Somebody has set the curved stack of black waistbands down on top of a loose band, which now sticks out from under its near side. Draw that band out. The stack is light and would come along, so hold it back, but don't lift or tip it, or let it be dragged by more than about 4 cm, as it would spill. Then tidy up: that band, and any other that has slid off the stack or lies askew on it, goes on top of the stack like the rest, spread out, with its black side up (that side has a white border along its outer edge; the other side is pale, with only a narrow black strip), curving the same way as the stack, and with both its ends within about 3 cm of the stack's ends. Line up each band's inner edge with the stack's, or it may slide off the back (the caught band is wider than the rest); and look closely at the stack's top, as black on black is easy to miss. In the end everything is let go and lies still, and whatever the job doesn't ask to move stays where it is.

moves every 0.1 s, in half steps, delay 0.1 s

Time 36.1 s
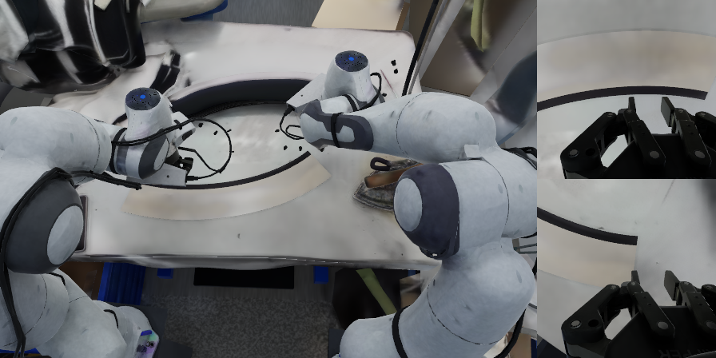C565 R545757397498600499572502570037e572625303 L439759371498600496400499507038e422612292

R500528464501516496500e468492491 L427484512508520497500
R499522470499512496500 L421486513508522497500
R499516472499512496500 L411488511508524497500
R500510476500510498500 L428488516508518497500
R503506479500508498500e478490487 L434492515508516497500
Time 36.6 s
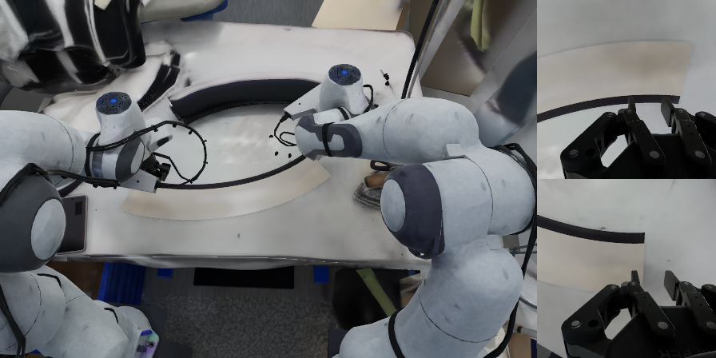C565 R544763394499600499578501563037e568626304 L425760368499600496402500518038e418612290

R505504481e473490486 L442496518510516498500
R505502481 L444500517510516498500
R501498482 L444500519508516499500
R503496483 L449500521508514499500
R507494483 L458496525508510501500
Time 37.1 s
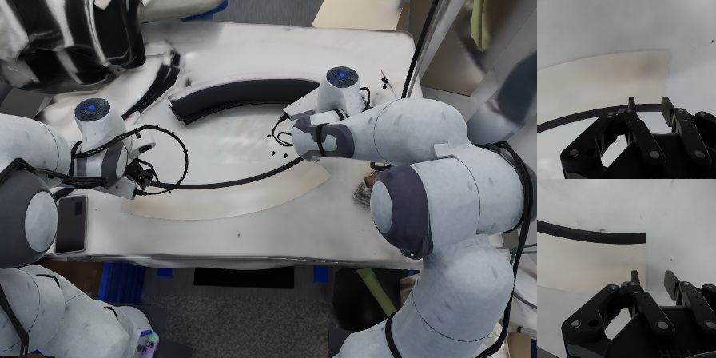C565 R544764393500600499580500560037e565626304 L416762366500600497403501526038e415611289

R508492485e483488483 L464498526508508501500
R506492489e479488483 L468500528506508501500
R501492492 L466502528506508501500
R495494497 L464502528506508501500
R496498499 L462504529506506501500
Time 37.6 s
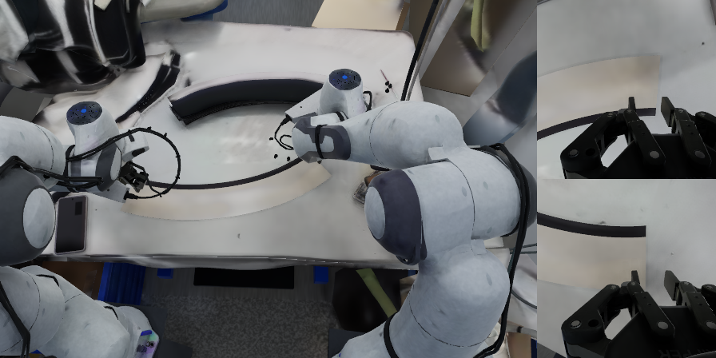C565 R545763391500600499580500561037e563624302 L413763365500600497404501530038e415611289

L464506528506504501500
R503506504 L470504529506504501500
R503506504e488502502 L475502531506502501500
R501506504e488502502 L477500532506502501500
R498504502 L479498534506502501500
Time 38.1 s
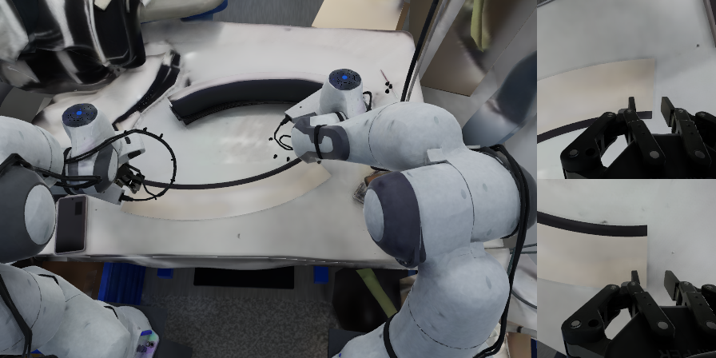C565 R545763391500600499580500560037e562624301 L411763365500600497405501531038e415612290

R494504503 L479498534506502501500
R496504503 L481498530
R499504504 L486498525
R501504504 L493500517
R501504504 L498500511
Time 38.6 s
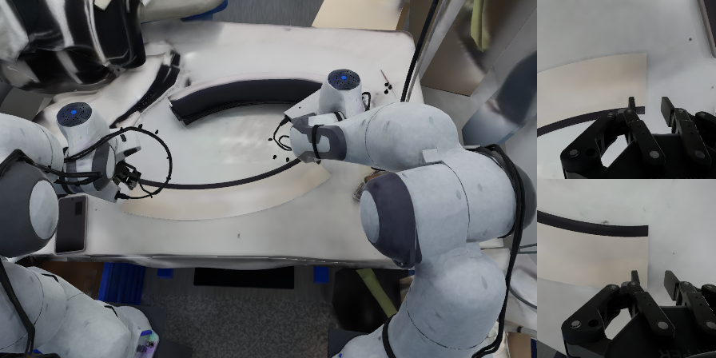C565 R544763391500600499579500561037e561624301 L408763368500600500405500532038e415612291

R501504504 L503500504
R499504504 L504500499
R499504504 L506498497
R499504504 L504498497
R499504504 L504498497
